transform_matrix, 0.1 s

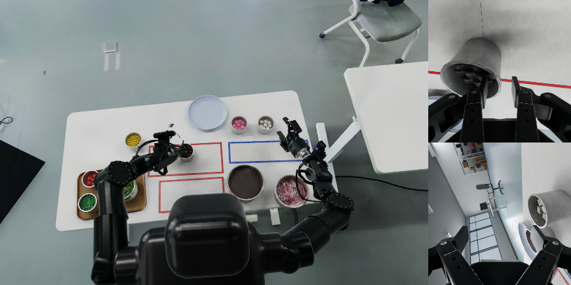R 537 -364 157, 92 34 -19, -26 15 -95, 88. L 479 109 67, 41 -11 -91, 0 99 -12, 34. Camera -36 -47 1313, 40 -1 -91, -7 -100 -2
right matrix: 0.295 -0.256 0.920 0.537 -0.928 0.153 0.340 -0.364 -0.228 -0.954 -0.193 0.157; gripper: 0.088
left matrix: -0.913 -0.002 0.407 0.479 -0.050 0.993 -0.108 0.109 -0.404 -0.119 -0.907 0.067; gripper: 0.034

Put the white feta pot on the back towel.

left matrix: -0.913 -0.010 0.409 0.477 -0.057 0.993 -0.105 0.118 -0.405 -0.119 -0.907 0.094; gripper: 0.036
